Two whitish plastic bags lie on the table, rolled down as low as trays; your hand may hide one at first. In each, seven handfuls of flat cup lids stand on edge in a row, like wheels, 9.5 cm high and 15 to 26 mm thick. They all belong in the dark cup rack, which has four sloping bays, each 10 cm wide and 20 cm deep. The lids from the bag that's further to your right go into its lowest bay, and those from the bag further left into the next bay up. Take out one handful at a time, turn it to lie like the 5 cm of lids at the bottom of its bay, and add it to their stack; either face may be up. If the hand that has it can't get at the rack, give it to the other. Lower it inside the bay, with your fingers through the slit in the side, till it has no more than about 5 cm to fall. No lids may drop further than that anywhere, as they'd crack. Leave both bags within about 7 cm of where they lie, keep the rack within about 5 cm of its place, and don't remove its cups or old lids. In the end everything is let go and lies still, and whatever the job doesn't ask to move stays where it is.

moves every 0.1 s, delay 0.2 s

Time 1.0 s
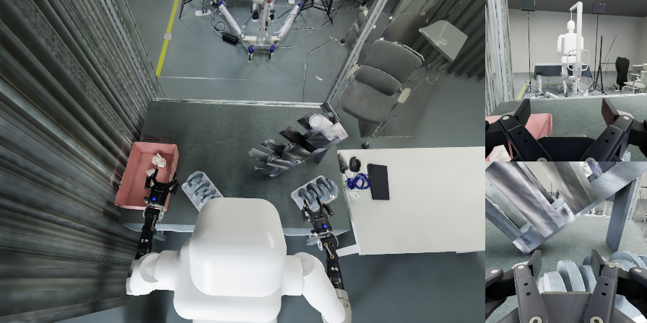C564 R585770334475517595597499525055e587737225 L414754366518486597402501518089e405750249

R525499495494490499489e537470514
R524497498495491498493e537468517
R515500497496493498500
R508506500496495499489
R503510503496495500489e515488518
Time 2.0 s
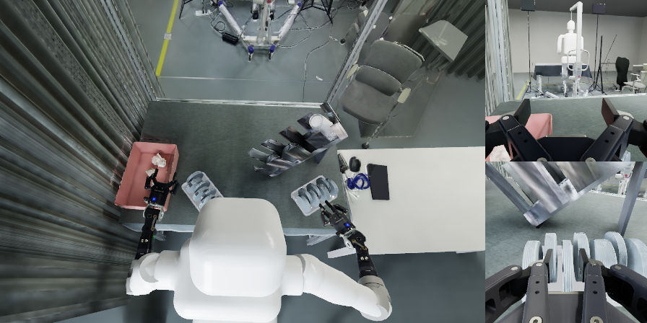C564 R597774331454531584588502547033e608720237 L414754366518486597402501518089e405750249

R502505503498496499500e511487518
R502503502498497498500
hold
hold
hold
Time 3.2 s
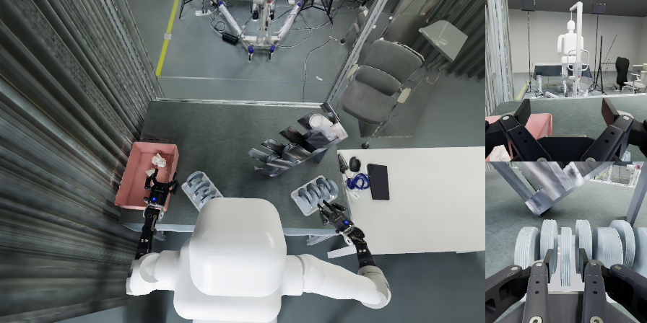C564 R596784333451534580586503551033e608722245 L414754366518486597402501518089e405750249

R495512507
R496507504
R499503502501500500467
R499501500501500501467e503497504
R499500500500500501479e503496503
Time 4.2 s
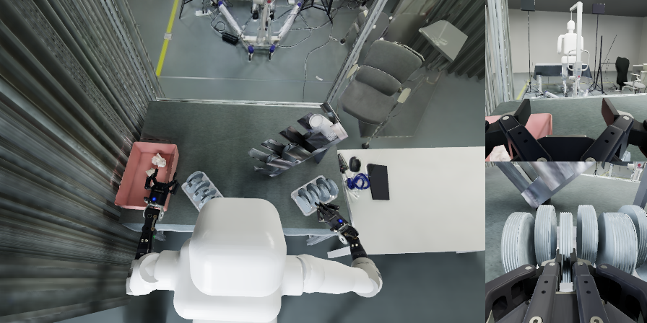C564 R595789336451533581586503551011e608724251 L414754366518486597402501518089e405750249

R501467500
R501450499
R498444496500500501490e527443491
R493447493499501502490e524438497
R482454487498502507490
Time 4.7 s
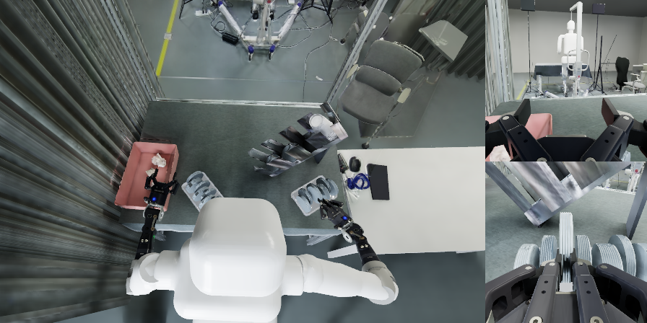C564 R595770337452531582587504549011e614709249 L414754366518486597402501518089e405750249

R472459481497504512490
R469464479497504513490
R478484484496501508490
R471487481494500509490
R466476486497506515490
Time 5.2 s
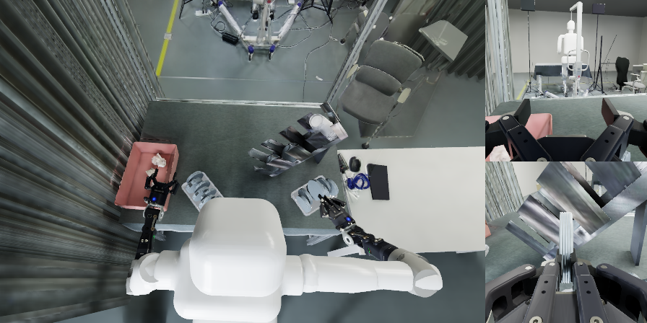C564 R584748331452523585587520544011e621680256 L414754366518486597402501518089e405750249

R458474492497505515490
R461483499498506516490
R464491504499505515490e507549444
R473495504499506512490e503558438
R473494510501507512490
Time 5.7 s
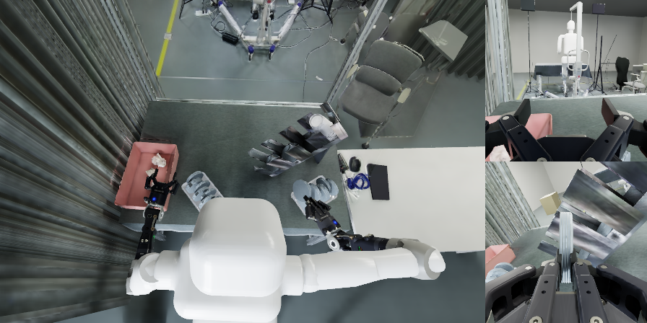C564 R565740328455516588583545534011e619681259 L414754366518486597402501518089e405750249

R469498512501506513490
R467498513501505514490
R468501515500505513490
R468504516500505512490
R467505516500504512490
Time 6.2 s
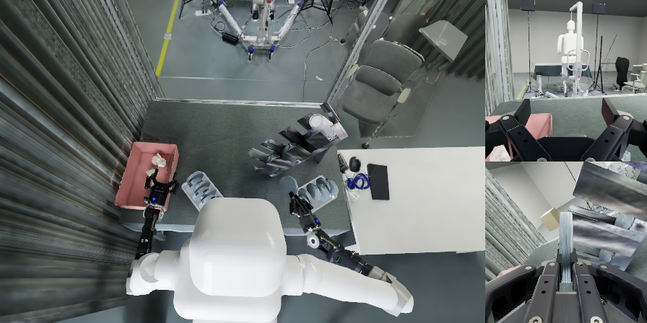C564 R551740334462508592574562525011e613712241 L414754366518486597402501518089e405750249

R479503510500502508490
R480504510500503507490
R478508512500503507490
R477507512500503508490
R482506510499502507490
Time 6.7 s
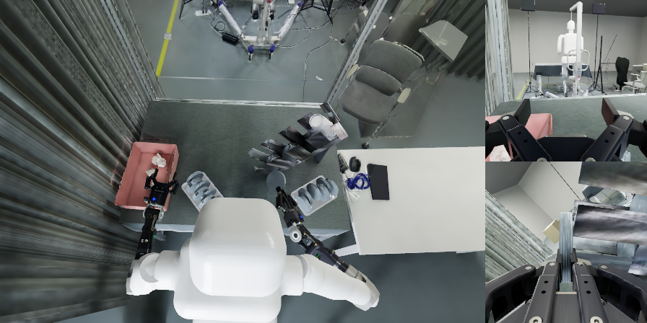C564 R539743341467502595565573521011e601731242 L414754366518486597402501518089e405750249

R485504508499501505490
R489504507500501504490
R490503505500501504490e485512501
R492502504500501503490
R494502503
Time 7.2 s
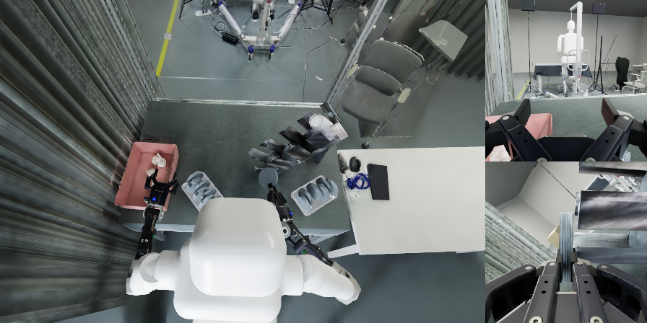C564 R532746345470500595559578519011e592740245 L414754366518486597402501518089e405750249

R494502503500501502490
R493502503
R493502503499501502490
R496501502
R497500501
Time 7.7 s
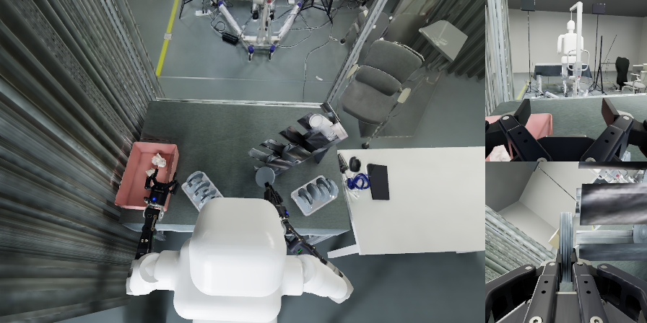C564 R529747347472499596557580517011e587744246 L414754366518486597402501518089e405750249

hold
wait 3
R496499510
R492498520
R488495528
R486495532
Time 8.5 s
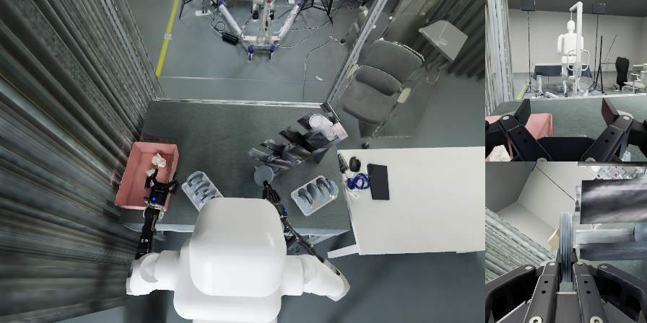C564 R528747351472500596557581517011e584746250 L414754366518486597402501518089e405750249

R488495527
R489495527
R487496531
R491496523
R495501521
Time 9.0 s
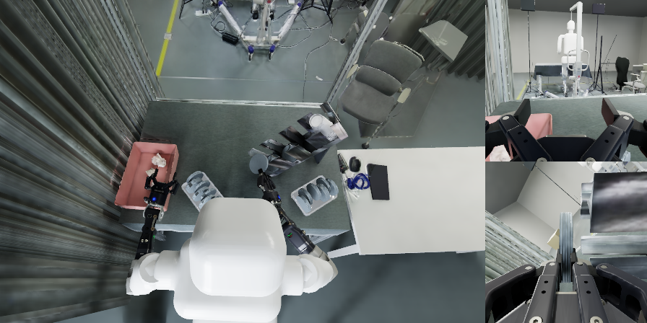C564 R522746366472500596557581517011e578749262 L414754366518486597402501518089e405750249

R497507526
R505513520
R514520511
R521527507
R523529507e501500497
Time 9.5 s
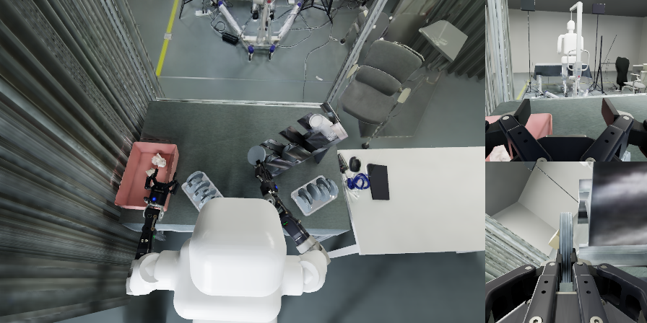C564 R523751376471499596556581518011e574749270 L414754366518486597402501518089e405750249

R519524505e499501497
R518524505
R520526506
R519523506
R519522507
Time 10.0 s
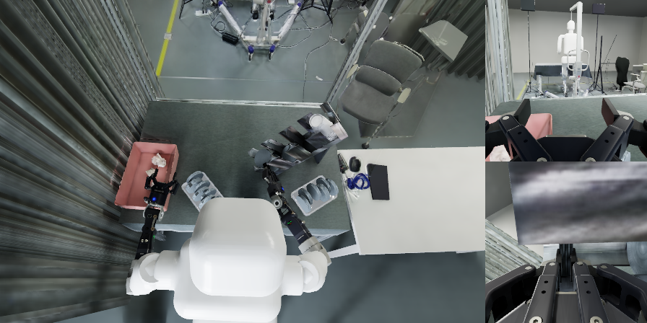C564 R533765378471499596556581517011e575749270 L414754366518486597402501518089e405750249

R521525507
R515518505
R507509503
R504505503
R503504502500500501514
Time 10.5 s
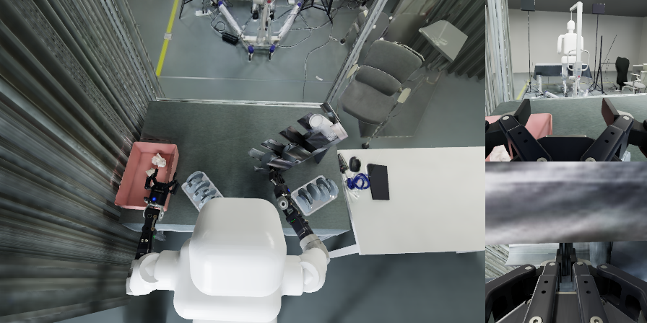C564 R541774381472500596557581517011e574749273 L414754366518486597402501518089e405750249

R501500501500500501513
R500499500500500500510
hold
hold
hold
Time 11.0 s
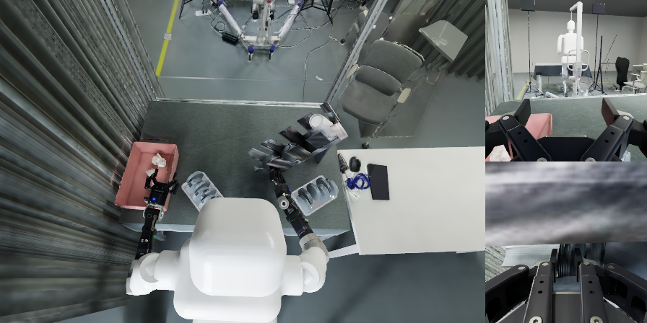C564 R541775381472499596556581517023e574749273 L414754366518486597402501518089e405750249

hold
R502500494
R504500488
R509502478
R511501471
R516496470501499496500
R518490471502498493500
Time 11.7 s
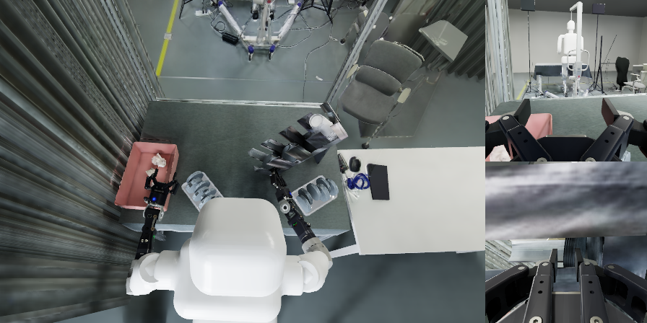C564 R543775373472499596556581517023e578748267 L414754366518486597402501518089e405750249

R516491480501498495500
R519485479502497491500
R525473475504496486500e533478474
R530472472504495483505e537471472
R530475471503495483505
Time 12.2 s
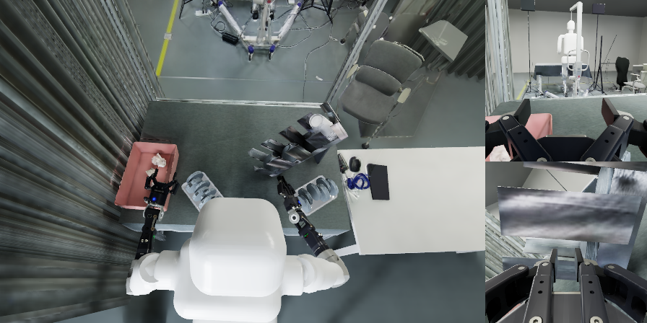C564 R552766360466499594567570524023e591741255 L414754366518486597402501518089e405750249

R528484472503495484505
R526492473504495485500
R518497482502496490500
R518502483502496490500
R522505478504495487500
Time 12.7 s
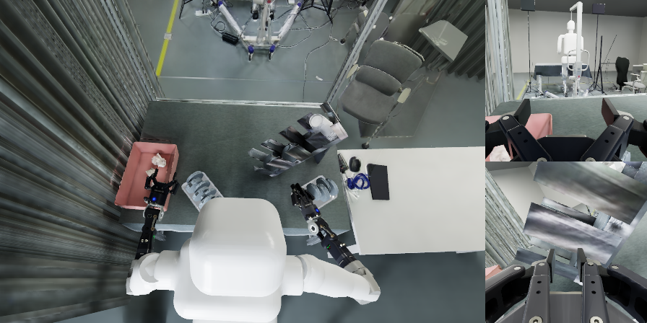C564 R564758347459504591580549534029e606726245 L414754366518486597402501518089e405750249

R519507482501497490500
R518510483501498490500
R521512479503496488500
R519513482502497490500
R518515483502497490506
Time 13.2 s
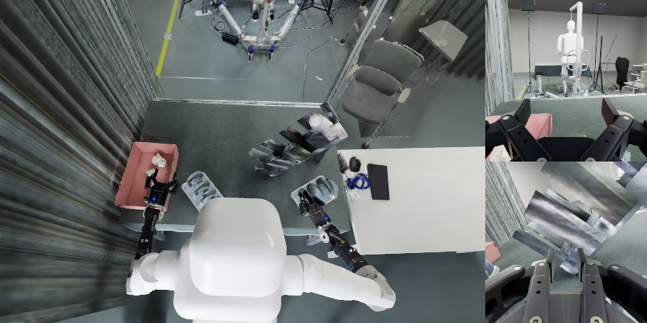C564 R573762337454508588585530542029e610718242 L414754366518486597402501518089e405750249

R519517482503496489506
R519518482502497490500
R510511490500499495500
R508509492500499496500
R509510491501498494500
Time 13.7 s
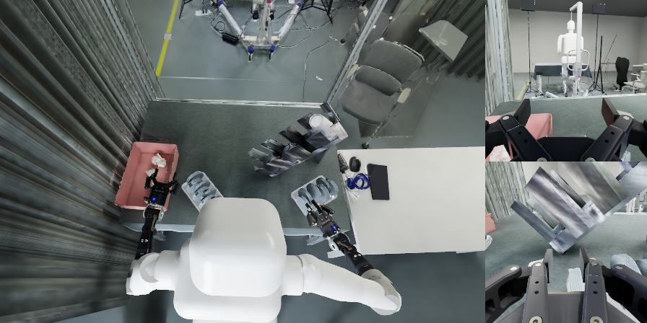C564 R581769329451512586587515547034e612715240 L414754366518486597402501518089e405750249

R510511490501498495500
R508508493501498496500
R506507494500499497500
R504505496501499498500
R504505496501499498500
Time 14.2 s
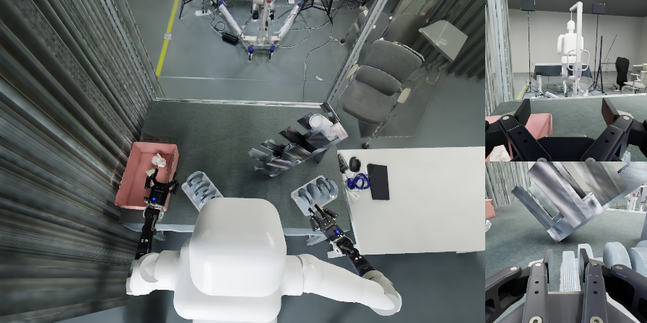C564 R584773325450515585586507550034e612715240 L414754366518486597402501518089e405750249

R503505496500500498500
R503505496500500498500
R503505495500499498500
R502503497
hold
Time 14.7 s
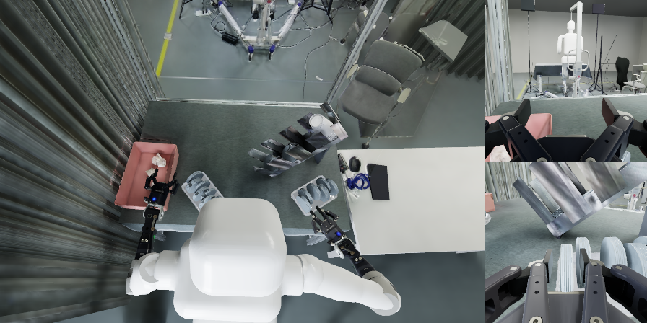C564 R586776323449516585586503551034e611716240 L414754366518486597402501518089e405750249

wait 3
R499506502
R498512504
R495519508
R493524511
R492523512
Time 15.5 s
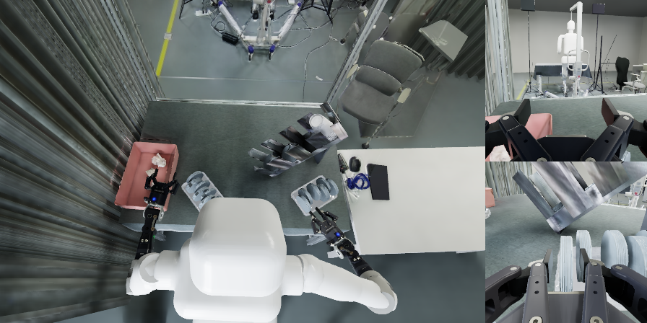C564 R586781324449517584586503552034e609720242 L414754366518486597402501518089e405750249

R493521512
R496514509
R497507506
R499503502501500500465
R499501501501500500465
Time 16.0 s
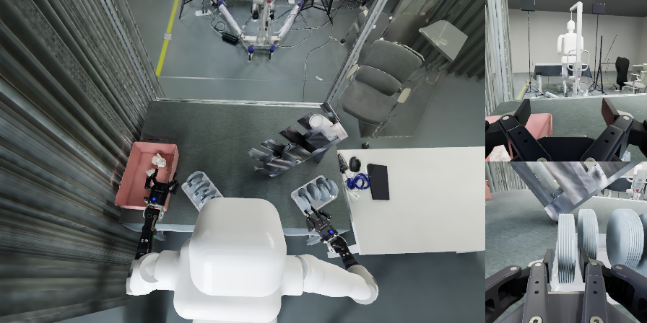C564 R583790328449517584586503551034e604729246 L414754366518486597402501518089e405750249

R500500501500500500478
R499500501500500500485
R500500500500500500485
R500500500500500500485
R500495500
R500490500
R501471500
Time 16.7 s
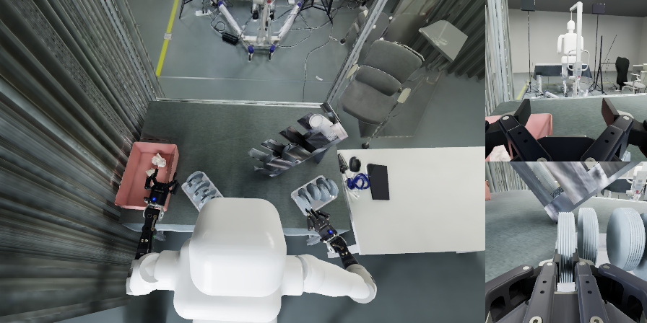C564 R583790328448516584586503552015e604728246 L414754366518486597402501518089e405750249

R500454501500501500490
R487456503498502506490
R473466505496503512490
R467478507496504514490
R468485508497505514490
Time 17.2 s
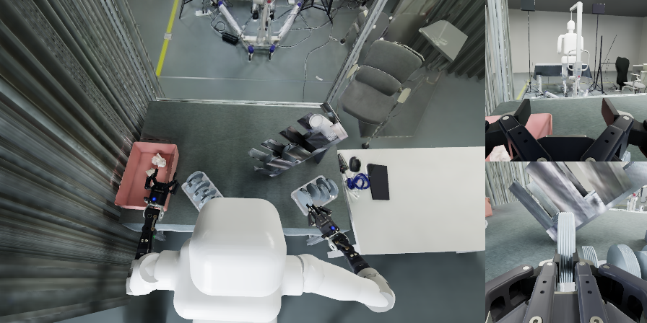C564 R577772330450513586587513548015e609720241 L414754366518486597402501518089e405750249

R476491506498504510490
R476491507498503510490
R472489509497504513490
R476491507498503511490
R476491507498504511490
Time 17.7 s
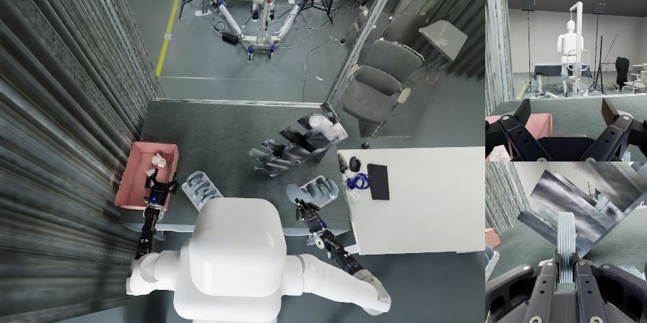C564 R563766335455508589585534540015e606724239 L414754366518486597402501518089e405750249

R471489509496505513490
R475489506498503511490
R476488507498503510490
R472487509496504513490
R476487507498503511490e481518497
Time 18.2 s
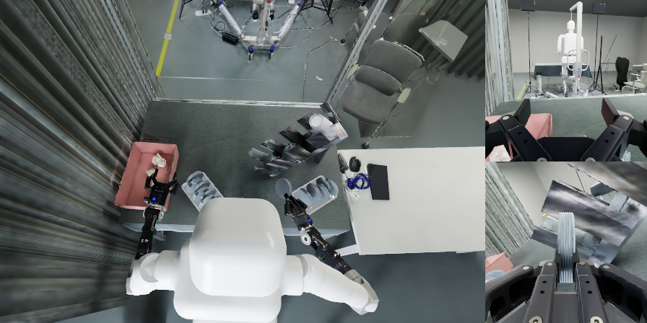C564 R551761339460504592580551532015e600731239 L414754366518486597402501518089e405750249

R477487507498504510490e479518497
R474485508497505513490
R477486506498503511490
R476484507498504512490
R470479509497505515490
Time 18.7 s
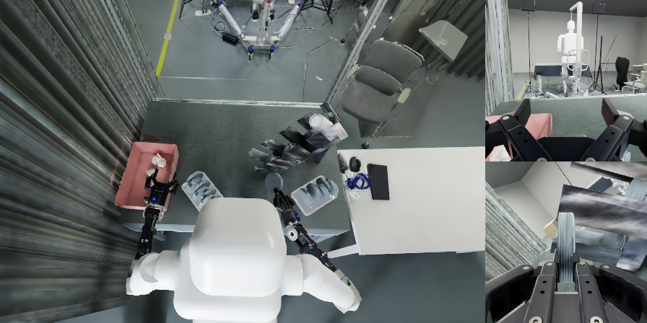C564 R539754343466501594569568525015e590741239 L414754366518486597402501518089e405750249

R472480508497504514490
R480485506498503510490
R490492503499501505490
R497496500
hold
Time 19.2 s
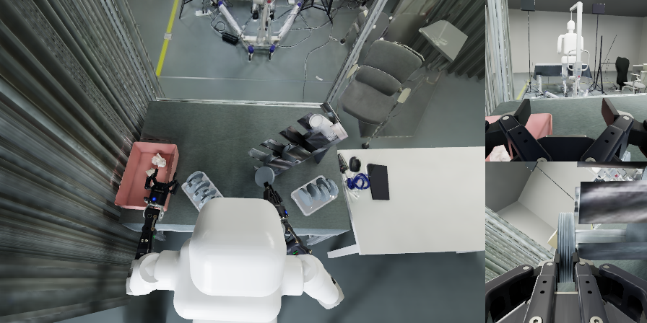C564 R529747347472499596556581517015e580747241 L414754366518486597402501518089e405750249

hold
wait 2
R497499509
R493498518
R488495527
R486495532
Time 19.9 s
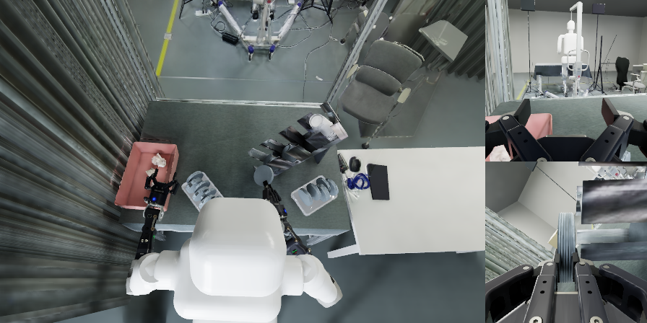C564 R528746350472499596556581517015e578749245 L414754366518486597402501518089e405750249

R488495527501501500490
R488495527
R486496531
R491495521
R493499520
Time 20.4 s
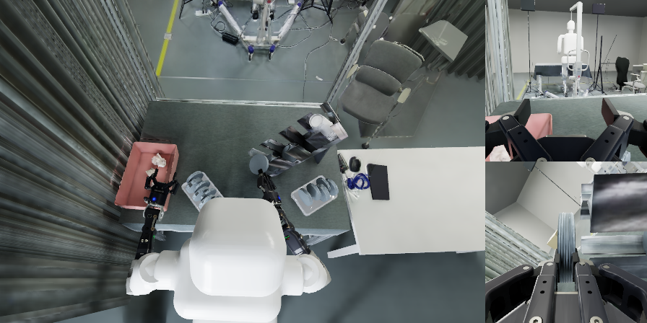C564 R522745365473500596557581516015e572752257 L414754366518486597402501518089e405750249

R493505527
R501509523
R509516512
R517524508
R521527508
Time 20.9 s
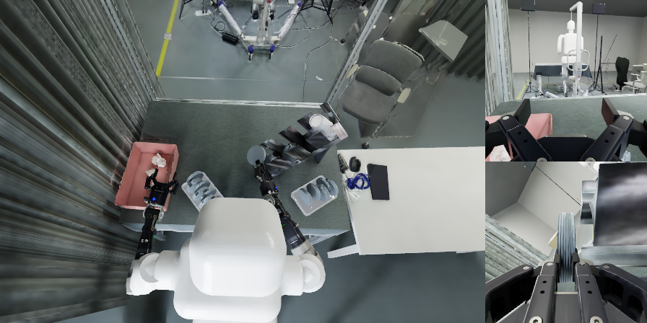C564 R522749375472499596556581517015e568752266 L414754366518486597402501518089e405750249

R517521506
R517521505
R520524507
R518522506e498500503
R517521506e497500505
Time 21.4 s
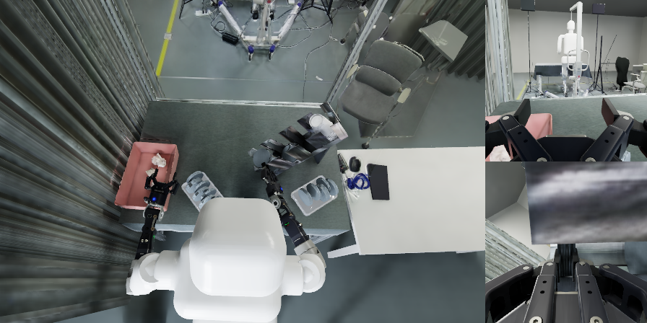C564 R531762378472499596556581517015e570751267 L414754366518486597402501518089e405750249

R518525507
R512516505
R506506503
R504504502
R503503502501500501514
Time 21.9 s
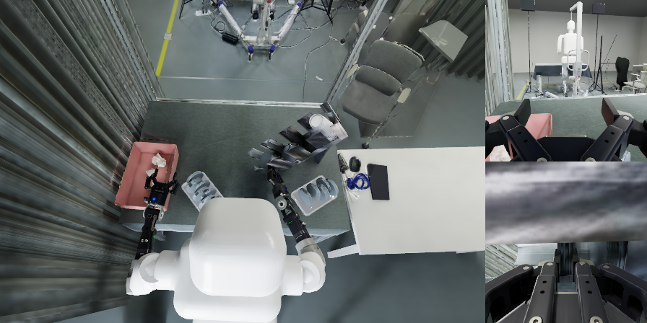C564 R538771380472499596557581517015e570751270 L414754366518486597402501518089e405750249

R500500501501500501514
R499499501500500500510
hold
hold
hold
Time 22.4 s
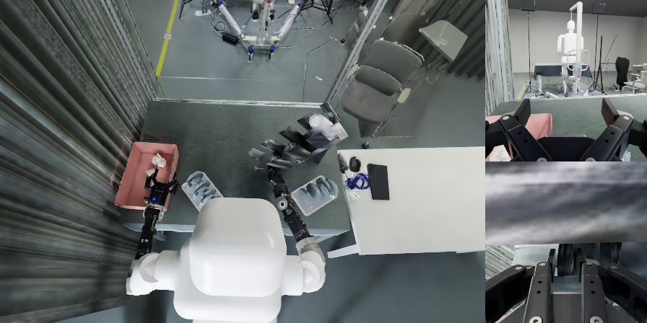C564 R539772380472499596557581517027e570751270 L414754366518486597402501518089e405750249

hold
R501500494
R503500488
R509502478
R512502471
R518501469500499496500
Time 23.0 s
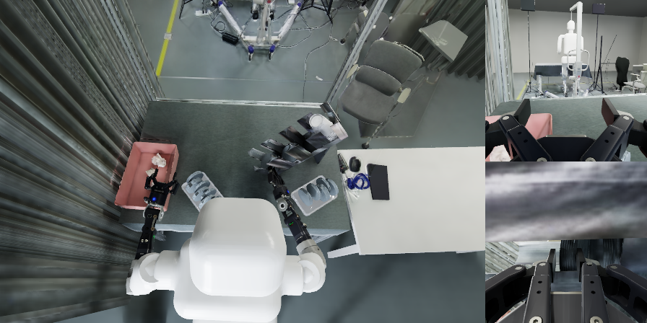C564 R540771376472498596556581518027e573751266 L414754366518486597402501518089e405750249

R522498471501498493500
R517498481501499494500
R519495484502497491500
R525490482503495487500
R523494486502497489500
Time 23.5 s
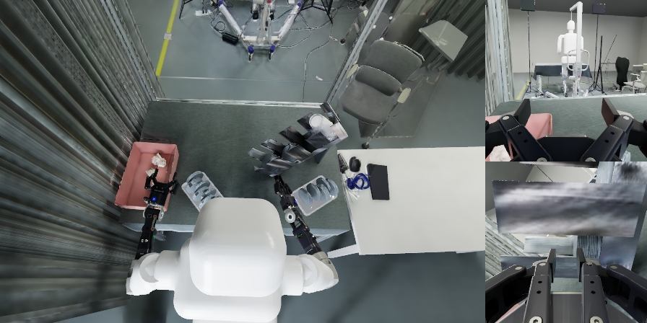C564 R547769363469499595563575522027e582747254 L414754366518486597402501518089e405750249

R521495485503497489500e517488487
R525493482504495487500e521484485
R521496486502497490500
R521499486502497489505
R526500482503495486505
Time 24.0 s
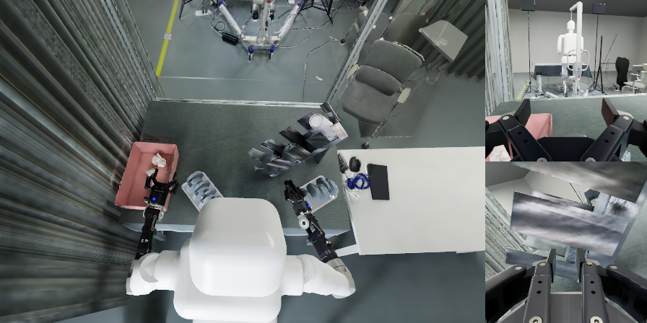C564 R559766355463501593575559530027e593740248 L414754366518486597402501518089e405750249

R522501487502497490500
R521504486502497490500
R525505482503495486500
R521505487501497490500
R520506487502497490500
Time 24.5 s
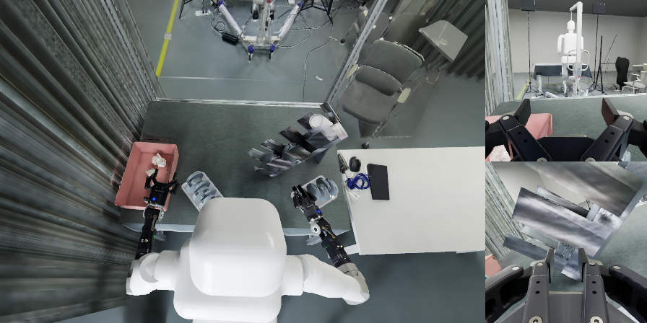C564 R569767347456505590583540538031e600733244 L414754366518486597402501518089e405750249

R526509482504496486500
R522508487502498490500
R518508488501497491500
R520509486502496489500
R522510487502497490500
